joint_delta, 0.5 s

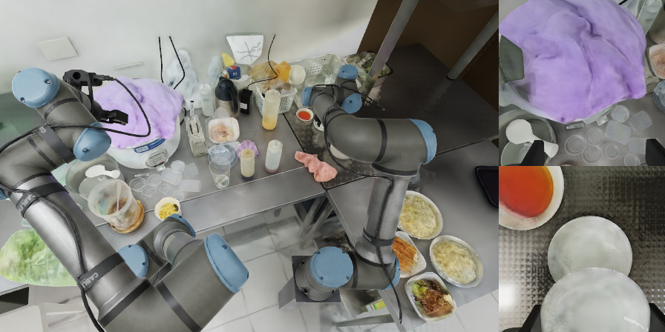R joints -90 -127 -81 -64 91 -10, 697 -441 59, 0 0 -100, 17 -99 0, 86. L joints -45 -53 -109 -85 72 41, 371 373 433, 49 2 -87, 2 -100 -2, 88. Camera -176 -35 1070, 53 -2 -85, 0 -100 2

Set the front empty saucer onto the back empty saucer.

R506446561494499506479
